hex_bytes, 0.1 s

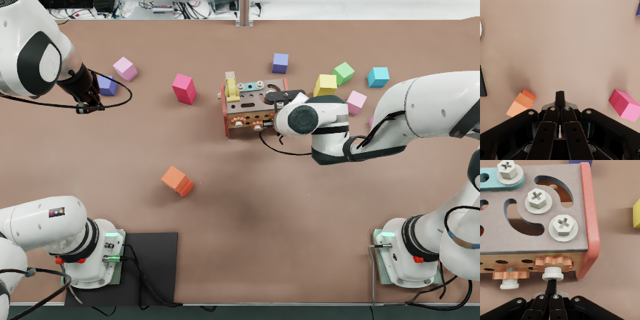R 133 916 480, -5 89 45, 100 0 10, 1. L -395 699 417, 0 100 0, -1 0 100, 1. Camera 1040, 0 94 35, 100 0 0

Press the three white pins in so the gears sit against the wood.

7C37CE7E482480B80EFF9800800800800800800FFE
